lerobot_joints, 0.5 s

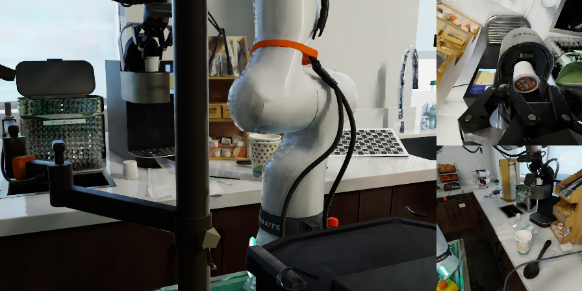R joints 10 11 -6 -91 1 122 -2, 706 60 339, 32 4 -95, -10 100 1, 50. Camera -682 438 354, 90 -39 -20, -39 -92 0
{"j1.pos": 10.3, "j2.pos": 10.7, "j3.pos": -5.9, "j4.pos": -90.9, "j5.pos": 1.1, "j6.pos": 122.1, "j7.pos": -2.3, "grip.pos": 56}

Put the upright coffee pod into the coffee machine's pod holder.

{"j1.pos": 10.4, "j2.pos": 10.7, "j3.pos": -5.9, "j4.pos": -93.6, "j5.pos": 1.1, "j6.pos": 125.7, "j7.pos": -2.3, "grip.pos": 11}
